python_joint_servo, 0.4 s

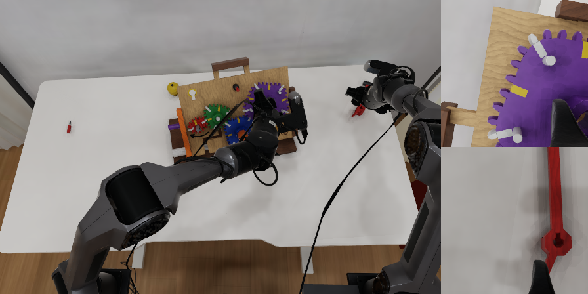R joints -6 131 -88 -14 27 29, 513 -389 82, 38 -15 -91, -39 -92 -1, 42. L joints -55 129 -94 73 38 -29, 428 -86 207, 81 -15 -57, -58 -29 -76, 28. Camera 14 -10 873, 41 6 -91, 2 -100 -6
right.servo_j([-0.112, 2.287, -1.541, -0.247, 0.476, 0.503])
right.gripper.move(0.042)
left.servo_j([-0.969, 2.251, -1.639, 1.274, 0.661, -0.513])
left.gripper.move(0.028)

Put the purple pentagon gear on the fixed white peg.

left.servo_j([-0.951, 2.263, -1.647, 1.273, 0.643, -0.507])
left.gripper.move(0.000)
